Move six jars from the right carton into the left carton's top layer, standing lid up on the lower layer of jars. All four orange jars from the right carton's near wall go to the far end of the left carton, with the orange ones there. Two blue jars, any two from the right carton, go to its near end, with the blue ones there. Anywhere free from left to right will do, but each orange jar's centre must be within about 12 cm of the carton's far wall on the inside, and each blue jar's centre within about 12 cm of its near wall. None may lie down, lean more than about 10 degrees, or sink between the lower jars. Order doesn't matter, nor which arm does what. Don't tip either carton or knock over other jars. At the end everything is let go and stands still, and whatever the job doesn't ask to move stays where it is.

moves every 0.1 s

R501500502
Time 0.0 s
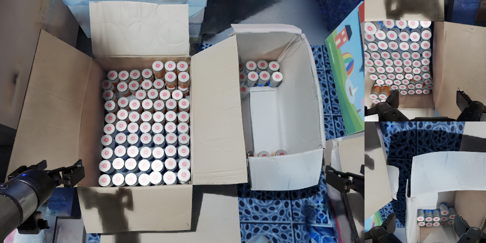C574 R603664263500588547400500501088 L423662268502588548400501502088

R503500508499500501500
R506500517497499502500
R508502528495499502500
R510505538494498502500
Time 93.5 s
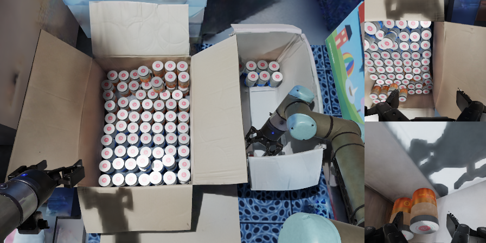C574 R571752284466579449583500444068 L423662268502588548400501502088

R499502499
R499501499
R499501499
R499502498
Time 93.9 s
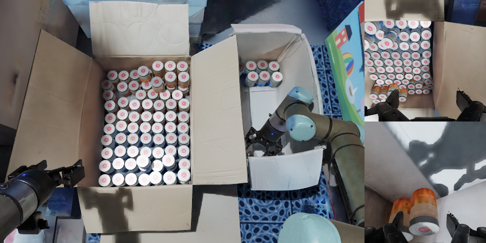C574 R571753283466579449583500444068 L423662268502588548400501502088

R499501499
R498501499
R498501499
R499502499
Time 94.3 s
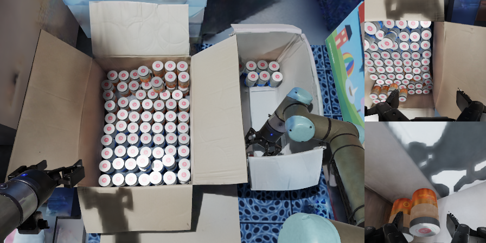C574 R570753282466579449583500444068 L423662268502588548400501502088

R499502499
hold
R500500500500501500460
R500499500500501500460
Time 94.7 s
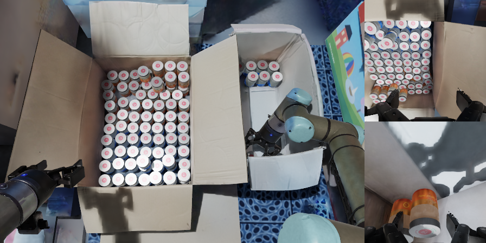C574 R570754282466579449583500444060 L423662268502588548400501502088

R500499500500501500460
R500499500500500500460
R500500500500500500460
R500500500500500500460
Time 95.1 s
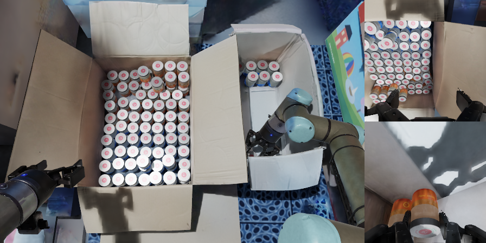C574 R570754282466579449582500443045 L423662268502588548400501502088

R500500500500500500460
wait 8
R501495504
R502490507
R502488508
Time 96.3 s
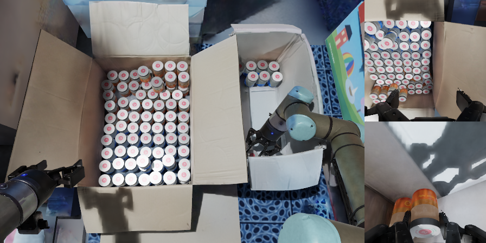C574 R570751284466579450582500443045 L423662268502588548400501502088

R502489507
R502489508
R503487509
R503487509
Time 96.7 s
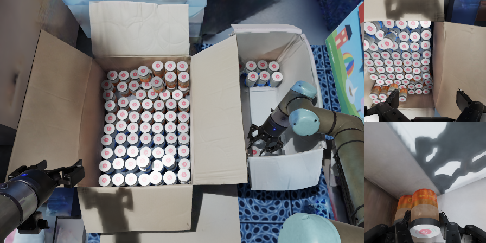C574 R571747287466579450582500443045 L423662268502588548400501502088

R503487509
R503487510
R503487509
R503487509
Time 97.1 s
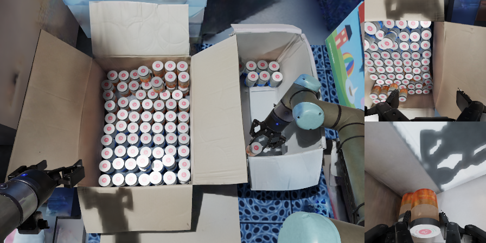C574 R572742290466579450582500443045 L423662268502588548400501502088

R503488509
R503490508
R502495504
hold
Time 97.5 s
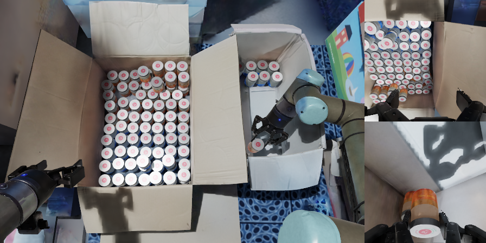C574 R573739292466579450582500443045 L423662268502588548400501502088

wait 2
R499491505501502500490
R495464518502507497490
R488426534504515494490
R481390541506522492490
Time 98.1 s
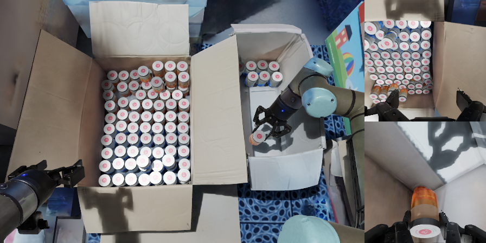C574 R571722300464582456575498434045 L423662268502588548400501502088

R474367535507526492490
R470358521507527493490
R468365506506525495490
R472389495505520498490
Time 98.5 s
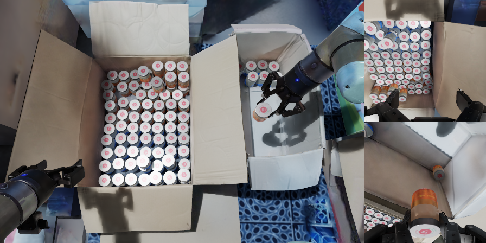C574 R560674307460588475550499413045 L423662268502588548400501502088

R480427492503513499490
R490467495501506500490
R497491498
hold
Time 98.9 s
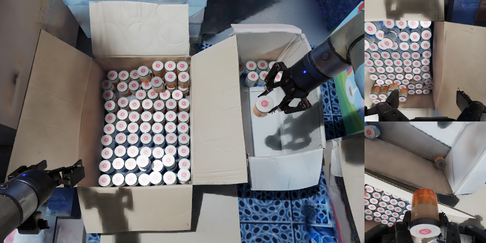C574 R557661305458589480543500410045 L423662268502588548400501502088

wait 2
R497500502
R489503508501503500490
R476507516501506499490
R462511523501509499490
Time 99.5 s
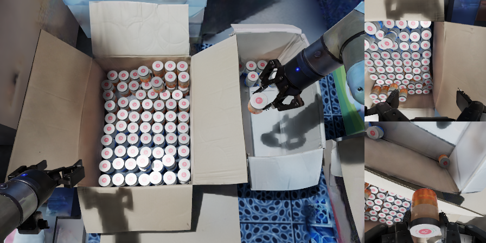C574 R553661308458589482540501408045 L423662268502588548400501502088

R450512526501511500490
R440513528502513501490
R431513528502515503490
R423513525501515504490
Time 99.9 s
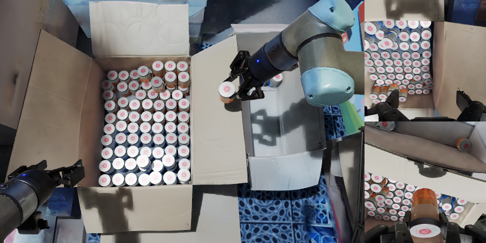C574 R529666319454589493522504403045 L423662268502588548400501502088

R418512520500515505490
R416510514499514506490
R417508508498513507490
R422506502497511508490
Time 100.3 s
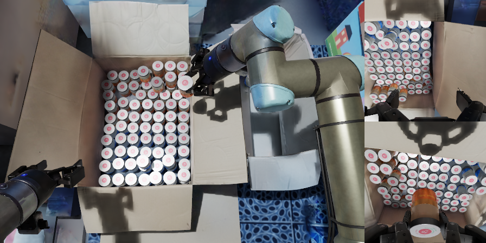C574 R499669325447585501505504400045 L423662268502588548400501502088

R429505497497509508490
R441504495497508507490
R455503494497506505490
R472502496498504503490
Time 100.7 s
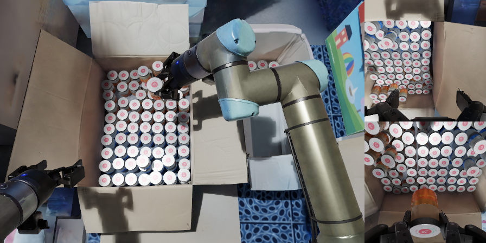C574 R479670323440580503495500400045 L423662268502588548400501502088

R487501498
R497501500
R499501500
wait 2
R499503502
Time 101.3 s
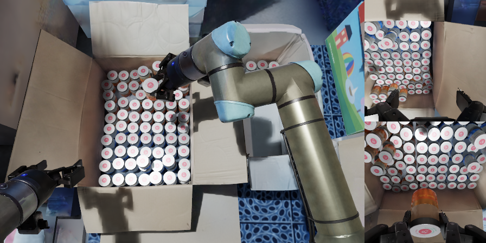C574 R477670323440580503494500400045 L423662268502588548400501502088

R496509506499502499490
R491518514499506497490
R485527521499510495490
R480535528499513494490
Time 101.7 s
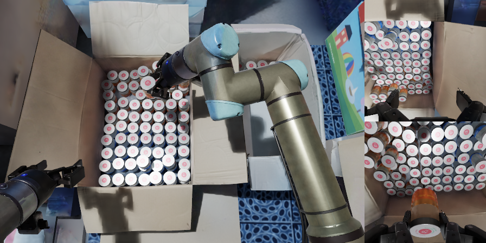C574 R474677329443582507486499401045 L423662268502588548400501502088

R475542531498515494490
R471547535499518494490
R468551536500520495490
R465553536501522496490
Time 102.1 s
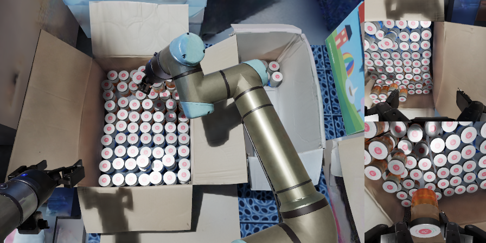C574 R463694341452586519464500407045 L423662268502588548400501502088

R463554534501524497490
R461553531502525499490
R461551528503525501490
R462549523504524503490
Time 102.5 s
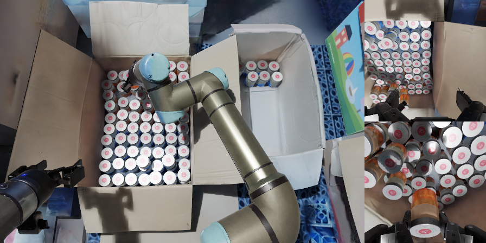C574 R449713353461585535437503423045 L423662268502588548400501502088

R464545519504522504490
R467541514504520505490
R471534511504518505490
R477528507503515505490
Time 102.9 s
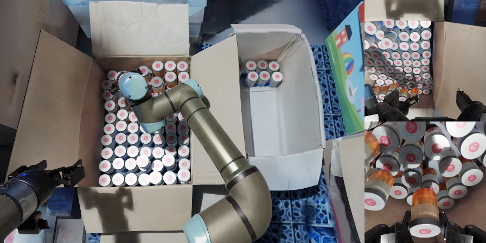C574 R438728358467581548419502441045 L423662268502588548400501502088

R483520504502511504490
R490513502501507503490
R495506501501503501490
R499502501
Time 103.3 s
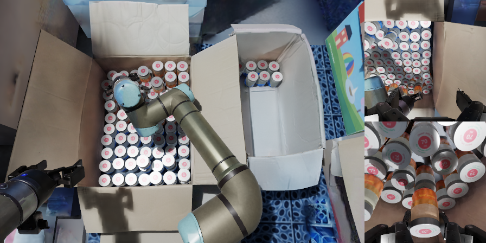C574 R434732358468579552415500448045 L423662268502588548400501502088

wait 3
R499501500
R499503500
R499504500
R500504500
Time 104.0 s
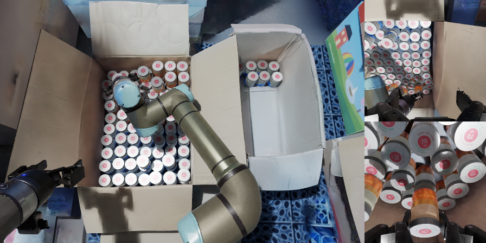C574 R434733359468579552415500448045 L423662268502588548400501502088

R500504500
R500505500
R500505500
R500504500
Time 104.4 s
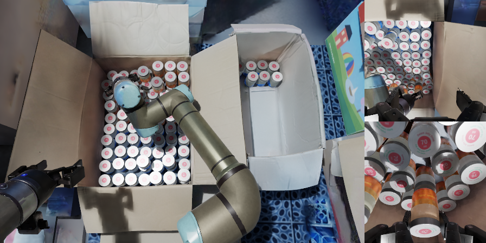C574 R434734359468579552415500448045 L423662268502588548400501502088

R500503500
R500503500
R500503500
R499503500
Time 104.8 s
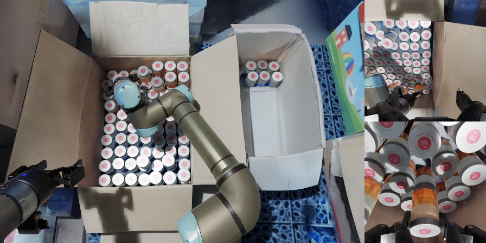C574 R434735359468579552415500448045 L423662268502588548400501502088

R499503500
R499503500
R500503500
R500503500
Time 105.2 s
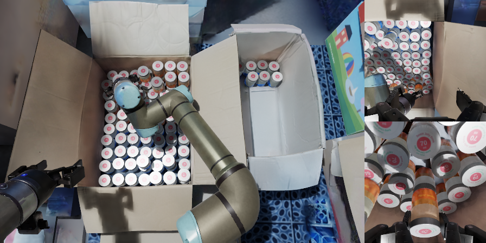C574 R434736359468579552415500448045 L423662268502588548400501502088

R500502500
R500502500
hold
hold
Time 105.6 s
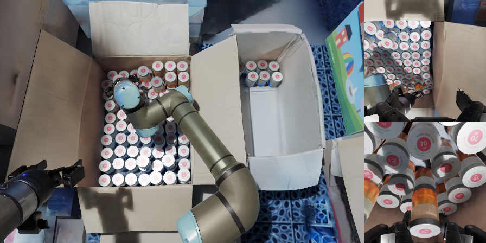C574 R434737359468579552415500448045 L423662268502588548400501502088

hold
hold
R500500500500500500514
R500500500500500500511
R500500500500500500511
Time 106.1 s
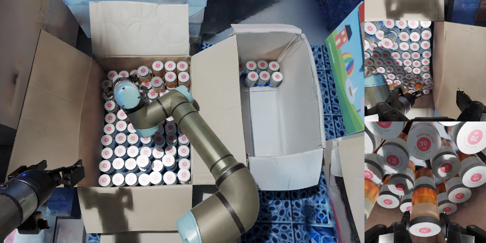C574 R434737359468579552415500448053 L423662268502588548400501502088

R500500500500500500507
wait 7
R502496497
R504491494
R506486491
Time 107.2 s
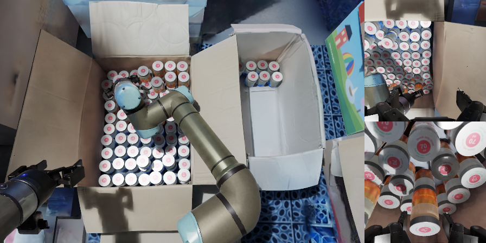C574 R434735358468580552415500448056 L423662268502588548400501502088

R505484491
R505485491
R503490495
R502495498
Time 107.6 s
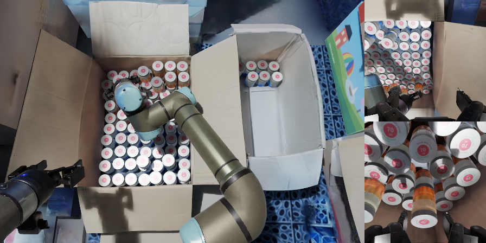C574 R436731355468579552415500448056 L423662268502588548400501502088

hold
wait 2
R506495501
R522485506499499499500
R545471511498497497500
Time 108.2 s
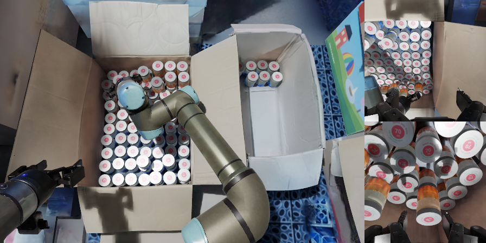C574 R438729356468580552415500447056 L423662268502588548400501502088

R570457513497494495500
R591445510496493495500
R609435504496491495500
R620430493495491496500
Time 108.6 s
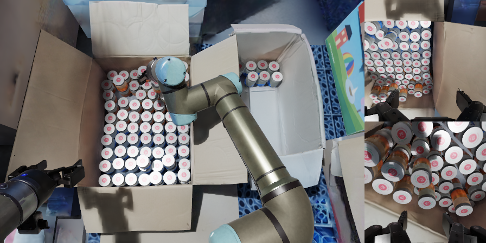C574 R474708359469584544421503439056 L423662268502588548400501502088

R626428478496490497500
R627428462496490499500
R622431448497489500500
R612435436498489502500
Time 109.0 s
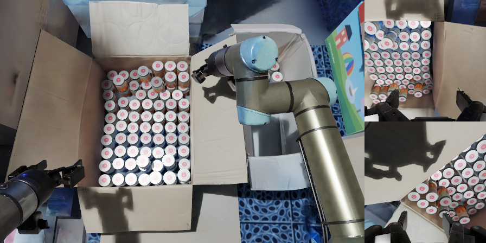C574 R519682344465587535429501429056 L423662268502588548400501502088

R597442427500490503500
R582450422502491505500
R565459423503493505500
R549467428504494505500
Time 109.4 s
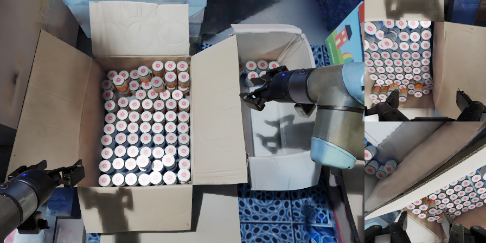C574 R546666319457584533437499422056 L423662268502588548400501502088

R535475436504495505500
R524482447504496504500
R515488461504498503500
R508493477503499502500
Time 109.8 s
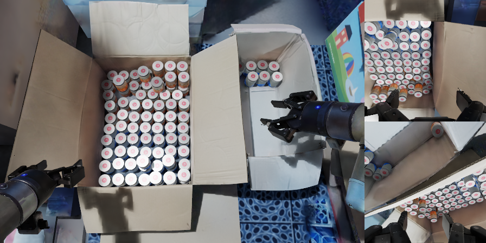C574 R556658298451580536441500419056 L423662268502588548400501502088

R503498490
R501500498
hold
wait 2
R500502500499499499500
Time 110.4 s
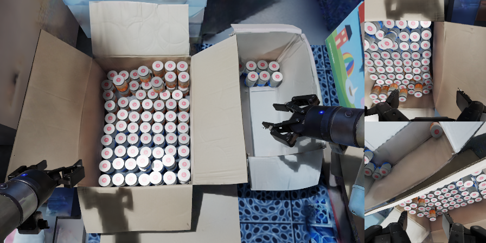C574 R557657296451579536441500419056 L423662268502588548400501502088

R501507502499497499500
R502516504499494497500
R504525506499490496500
R505534507499487495500
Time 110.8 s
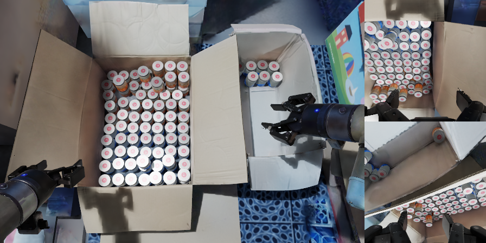C574 R558662298451581532447501415056 L423662268502588548400501502088

R505540507498484495500
R505546507498482495500
R505551505498479494500
R505555504498476495500
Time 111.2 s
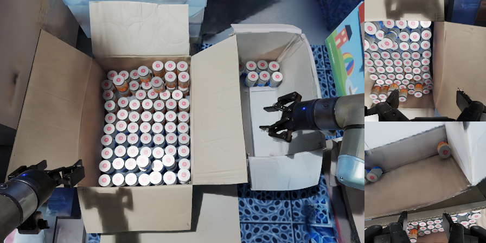C574 R560680300451585517471502404056 L423662268502588548400501502088

R504559501497474496500
R503562499497473497500
R503562497497472498500
R502563493497471499500
